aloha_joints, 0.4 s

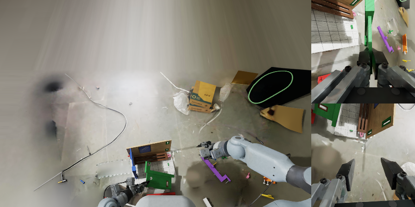R joints 63 30 -128 110 26 4 -26, 425 -212 346, 23 44 -87, 87 30 38, 45. L joints 81 -28 15 -116 -86 -3 -3, 275 82 216, 52 -64 -56, -10 -70 71, 5. Camera 41 14 1564, 50 2 -87, 1 -100 -2
[1.417, -0.484, 0.255, -2.026, -1.506, -0.053, -0.050, 0.05, 1.097, 0.523, -2.226, 1.928, 0.454, 0.067, -0.451, 0.45]

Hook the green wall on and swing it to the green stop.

[1.271, -0.583, 0.317, -2.000, -1.244, 0.054, -0.097, 0.00, 1.111, 0.519, -2.231, 1.928, 0.460, 0.052, -0.458, 0.45]
